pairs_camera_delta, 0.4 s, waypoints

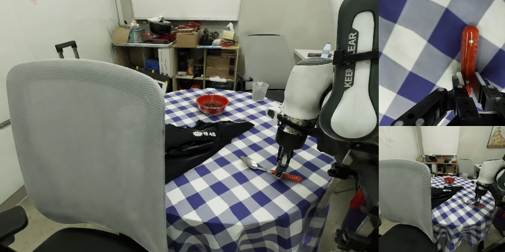R 283 144 627, 1 85 53, -46 47 -75, 16. Camera 470, 0 -85 -53

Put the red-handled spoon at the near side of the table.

position x=+1 y=+1 z=-1 rotation rx=+0.0 ry=+0.0 rz=+0.1 grip=+26
